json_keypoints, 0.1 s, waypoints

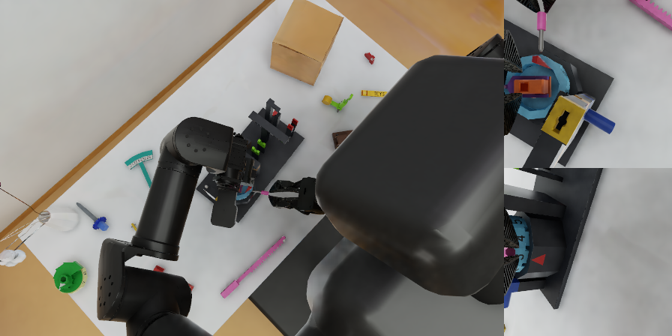R 190 -3 108, 57 39 -72, -57 82 -1, 9. L 272 38 145, -2 -2 -100, 81 58 -2, 21. Camera 140 119 1049, 14 -14 -98, -70 -71 0
{"right": {"points": [120.9, -49.7, 194.4, 197.8, -14.5, 108.2, 181.3, 9.3, 107.9]}, "left": {"points": [273.7, 40.2, 264.6, 288.6, 50.4, 144.2, 254.9, 26.2, 145.1]}}

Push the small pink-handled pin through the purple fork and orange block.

{"right": {"points": [127.7, -41.2, 196.8, 203.2, -3.0, 111.2, 192.0, 13.6, 111.0]}, "left": {"points": [275.4, 41.7, 265.5, 291.2, 53.2, 145.4, 258.2, 29.7, 145.6]}}
